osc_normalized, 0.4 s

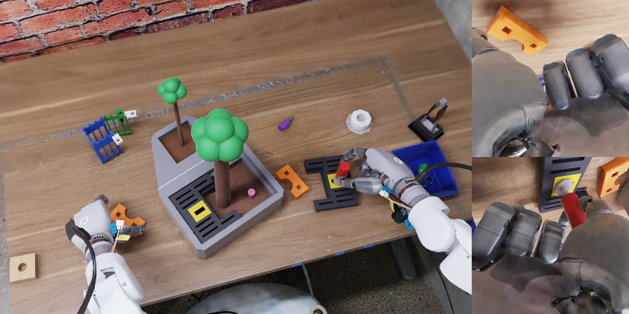R 440 -289 61, 28 55 -79, -80 58 12, 18, tips -54 -152 228, -54 -180 230, -26 -148 133, -5 -150 127, 11 -158 120. L 483 217 41, 11 -14 -98, 79 62 0, 92, tips -87 117 216, -89 225 214, -34 149 119, -15 153 120, 4 157 115. Camera 37 86 1112, 44 -13 -89, -29 -96 0

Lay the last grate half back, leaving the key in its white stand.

[0.003, 0.004, 0.001, 0.009, 0.001, -0.588, 1.00, 0.000, 0.000, 0.000, 0.000, 0.000, 0.000, 0.000, 0.000, 0.000, 0.000, 0.000, 0.000, 0.000, 0.000, 0.000, 0.000, 0.000, 0.000, 0.000, 0.000, 0.000, -1.00, 0.000, 0.000, 0.000, 0.000, 0.000, 0.000, 0.000, 0.000, 0.000, 0.000, 0.000, 0.000, 0.000, 0.000, 0.000]
